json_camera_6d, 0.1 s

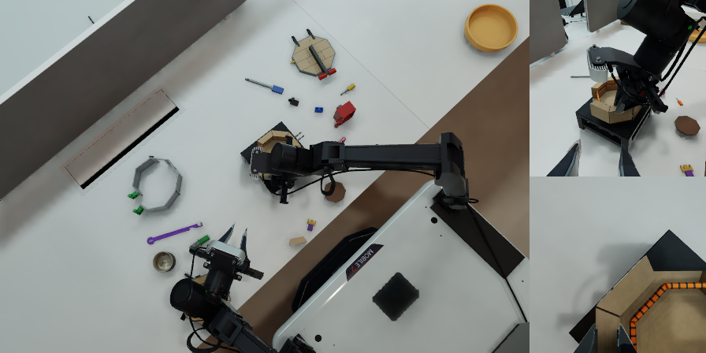R 19 -7 1103, -48 13 87, 11 -97 21, 16. L -60 126 946, 34 -86 39, 94 34 -6, 29. Camera 1200, -2 -22 -98
{"right": {"position": [0.019, -0.007, 1.103], "rotation": [-0.871, -0.197, -0.450, 0.111, -0.971, 0.211], "gripper": 0.016}, "left": {"position": [-0.060, 0.126, 0.946], "rotation": [0.081, -0.391, -0.917, 0.939, 0.339, -0.062], "gripper": 0.029}}

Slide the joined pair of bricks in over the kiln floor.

{"right": {"position": [0.022, -0.011, 1.104], "rotation": [-0.868, -0.200, -0.454, 0.109, -0.970, 0.220], "gripper": 0.000}, "left": {"position": [-0.058, 0.127, 0.944], "rotation": [0.065, -0.388, -0.919, 0.934, 0.347, -0.081], "gripper": 0.030}}
